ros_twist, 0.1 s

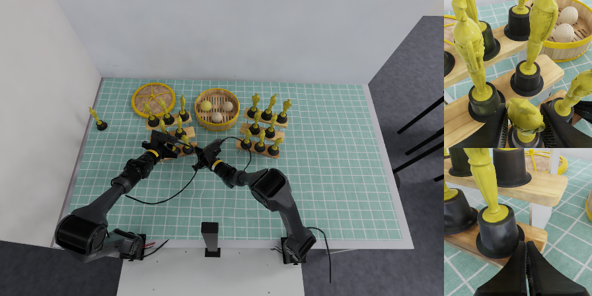R 388 81 69, 70 65 -29, 68 -74 -1, 0. L 374 187 162, 78 -25 -57, -31 -95 0, 28. Camera -89 -18 1022, 46 -1 -89, 2 -100 2

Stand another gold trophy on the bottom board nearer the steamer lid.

right_twist: {linear: {x: 0.004, y: -0.005, z: 0.000}, angular: {x: -0.04, y: 0.01, z: 0.00}}
right_gripper: {position: 0.000}
left_twist: {linear: {x: -0.006, y: 0.005, z: -0.018}, angular: {x: 0.02, y: 0.05, z: -0.02}}
left_gripper: {position: 0.021}
